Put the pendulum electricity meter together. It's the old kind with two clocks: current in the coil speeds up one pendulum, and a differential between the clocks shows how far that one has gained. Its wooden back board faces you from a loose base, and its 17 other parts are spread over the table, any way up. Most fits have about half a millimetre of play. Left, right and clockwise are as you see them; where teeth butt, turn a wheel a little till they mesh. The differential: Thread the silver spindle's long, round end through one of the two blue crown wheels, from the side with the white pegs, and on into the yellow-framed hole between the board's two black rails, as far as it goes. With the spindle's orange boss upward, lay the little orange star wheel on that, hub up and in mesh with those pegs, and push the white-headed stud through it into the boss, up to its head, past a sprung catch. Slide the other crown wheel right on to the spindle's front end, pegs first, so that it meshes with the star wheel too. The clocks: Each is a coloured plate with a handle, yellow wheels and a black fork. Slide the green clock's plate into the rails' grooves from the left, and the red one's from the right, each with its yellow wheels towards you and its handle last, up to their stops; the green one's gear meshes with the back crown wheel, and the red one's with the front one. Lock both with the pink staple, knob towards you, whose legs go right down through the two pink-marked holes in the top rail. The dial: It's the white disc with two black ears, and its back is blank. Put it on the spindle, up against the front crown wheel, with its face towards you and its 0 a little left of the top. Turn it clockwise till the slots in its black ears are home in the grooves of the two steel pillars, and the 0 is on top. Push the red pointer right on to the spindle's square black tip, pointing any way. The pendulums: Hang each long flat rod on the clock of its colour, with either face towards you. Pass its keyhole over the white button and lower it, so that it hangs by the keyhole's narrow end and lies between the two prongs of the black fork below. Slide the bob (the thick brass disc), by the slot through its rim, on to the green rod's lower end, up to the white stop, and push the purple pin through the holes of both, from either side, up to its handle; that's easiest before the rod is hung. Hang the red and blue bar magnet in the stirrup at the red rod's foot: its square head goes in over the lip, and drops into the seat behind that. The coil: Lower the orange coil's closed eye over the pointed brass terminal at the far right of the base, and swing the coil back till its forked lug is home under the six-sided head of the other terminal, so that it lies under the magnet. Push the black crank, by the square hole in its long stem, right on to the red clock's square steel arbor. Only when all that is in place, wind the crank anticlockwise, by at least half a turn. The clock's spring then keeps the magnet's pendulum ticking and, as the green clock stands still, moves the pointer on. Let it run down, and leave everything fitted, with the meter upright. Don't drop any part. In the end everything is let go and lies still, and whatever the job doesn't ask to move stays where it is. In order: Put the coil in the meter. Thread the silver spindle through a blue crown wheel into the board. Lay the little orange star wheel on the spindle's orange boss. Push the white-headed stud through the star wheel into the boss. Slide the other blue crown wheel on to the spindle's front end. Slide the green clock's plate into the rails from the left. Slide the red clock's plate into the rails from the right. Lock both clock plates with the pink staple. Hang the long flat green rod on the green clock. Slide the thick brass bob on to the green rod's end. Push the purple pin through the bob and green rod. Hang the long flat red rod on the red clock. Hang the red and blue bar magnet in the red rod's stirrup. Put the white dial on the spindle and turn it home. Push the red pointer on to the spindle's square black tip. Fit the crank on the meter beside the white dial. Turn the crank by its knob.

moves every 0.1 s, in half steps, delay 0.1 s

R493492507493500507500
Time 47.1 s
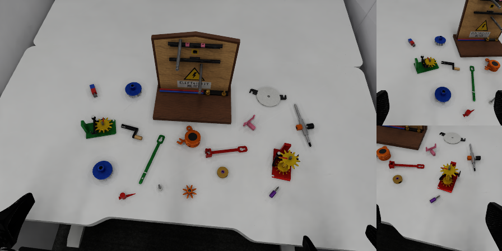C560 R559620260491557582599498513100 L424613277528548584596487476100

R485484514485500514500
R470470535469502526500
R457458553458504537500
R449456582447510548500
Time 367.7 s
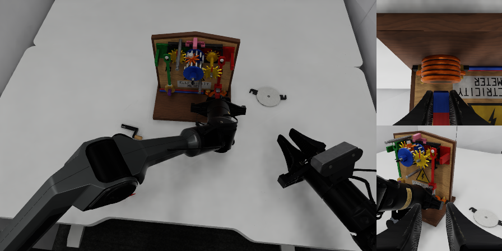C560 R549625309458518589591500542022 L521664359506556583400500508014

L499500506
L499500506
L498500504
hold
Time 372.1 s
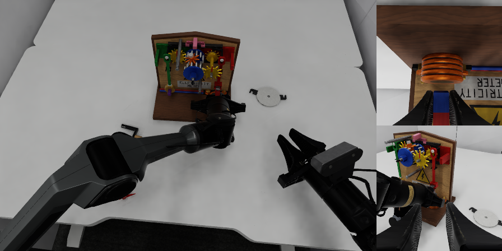C560 R549625309458518589591500542022 L522664361508556582400501509014

L499500494
L499500494
L499500494
L499500494
hold
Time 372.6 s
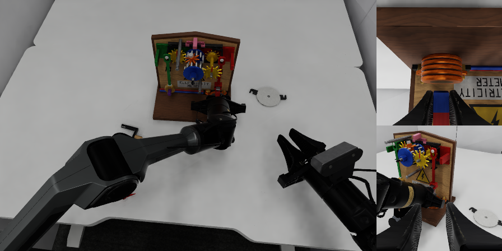C560 R549625309458518589591500542022 L522664361507556583400500508014

hold
hold
hold
hold
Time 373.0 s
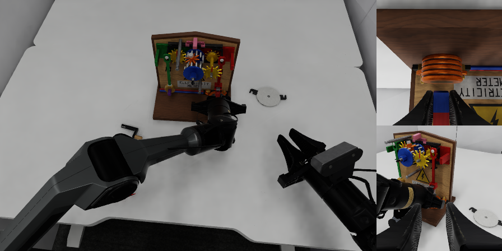C560 R549625309458518589591500542022 L522664361506556583400500508014

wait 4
L498502498492504501490
L496500498486506502490
L496500498488506501490
L498500500490504499490
L498502504496502498490
hold
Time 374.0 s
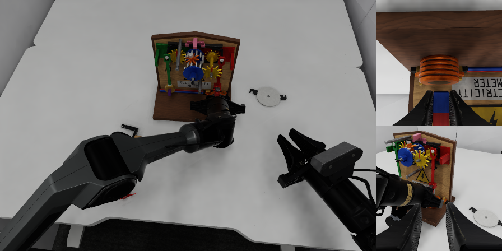C560 R549625309458518589591500542022 L521664360506559580400499509014

L500502504
hold
hold
hold
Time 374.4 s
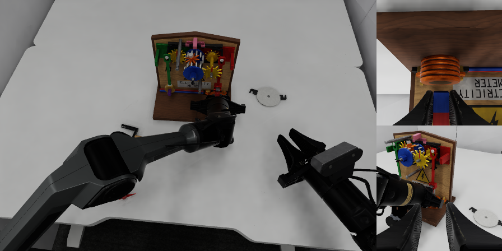C560 R549625309458518589591500542022 L521664360507559580400499510014

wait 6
L500502500
hold
hold
hold
hold
L498502500
L498504500
L498504500
L498504500
L498504500
L498504500
L500504500
hold
hold
hold
hold
L498504500
L498504500
L498504500
hold
hold
hold
hold
hold
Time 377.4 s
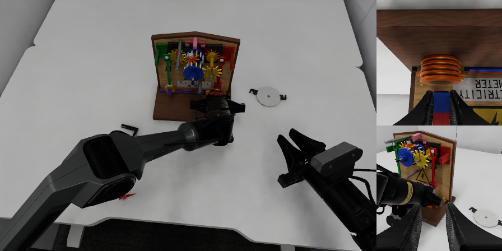C560 R549625309458518589591500542022 L521664360508560580400500510014

L500504502
L500504504
L501502506
L501502508
L501504506
L502502504
L502502502
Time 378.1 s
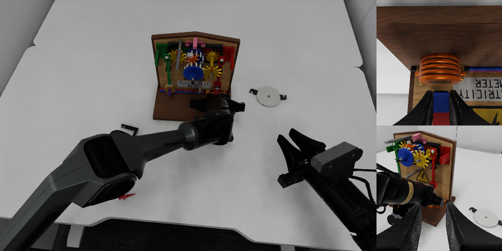C560 R549625309458518589591500542022 L521664361508560580400500510014

hold
hold
L502500498
L503498492500496500490
